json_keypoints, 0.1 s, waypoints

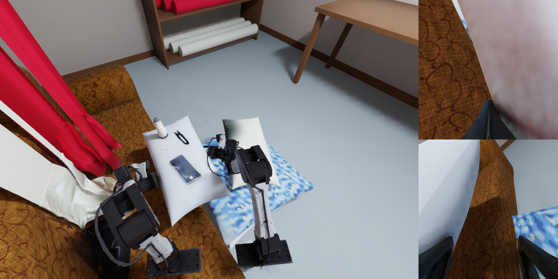R 519 13 177, 63 73 -24, 45 -61 -65, 72. L 343 261 198, 61 -40 -69, -2 -87 49, 0. Camera -86 27 1012, 62 -3 -78, -8 -100 -2
{"right": {"points": [443.3, -75.3, 206.0, 498.7, 40.6, 207.1, 540.2, -14.9, 147.2]}, "left": {"points": [270.6, 308.4, 280.4, 343.2, 251.8, 202.8, 343.7, 269.3, 193.1]}}

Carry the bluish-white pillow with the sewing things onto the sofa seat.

{"right": {"points": [430.5, -27.9, 180.6, 480.1, 90.6, 187.1, 527.1, 38.1, 127.2]}, "left": {"points": [238.4, 323.2, 259.6, 312.6, 254.9, 193.8, 314.5, 271.1, 182.1]}}
